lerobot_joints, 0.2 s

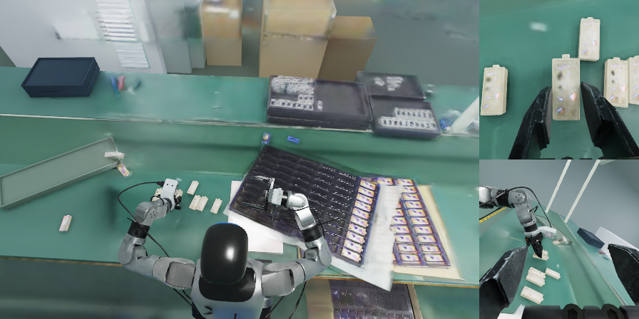R joints -39 -52 10 -11 53 -2 55, 275 -39 240, 11 99 12, 87 -15 46, 81. L joints -28 75 1 -10 -92 70 20, 323 249 46, 64 -10 -76, -16 -99 0, 27. Camera -166 -39 1061, 57 4 -82, 8 -100 1
{"right_j1.pos": -39.3, "right_j2.pos": -52.3, "right_j3.pos": 10.3, "right_j4.pos": -11.2, "right_j5.pos": 52.7, "right_j6.pos": -1.9, "right_j7.pos": 54.8, "right_grip.pos": 99, "left_j1.pos": -27.8, "left_j2.pos": 74.5, "left_j3.pos": 0.8, "left_j4.pos": -10.3, "left_j5.pos": -92.3, "left_j6.pos": 70.5, "left_j7.pos": 20.4, "left_grip.pos": 33}

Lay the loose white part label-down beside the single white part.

{"right_j1.pos": -39.3, "right_j2.pos": -52.3, "right_j3.pos": 10.3, "right_j4.pos": -11.2, "right_j5.pos": 52.7, "right_j6.pos": -1.9, "right_j7.pos": 54.8, "right_grip.pos": 100, "left_j1.pos": -27.6, "left_j2.pos": 74.7, "left_j3.pos": 1.4, "left_j4.pos": -9.7, "left_j5.pos": -92.1, "left_j6.pos": 70.6, "left_j7.pos": 21.0, "left_grip.pos": 0}
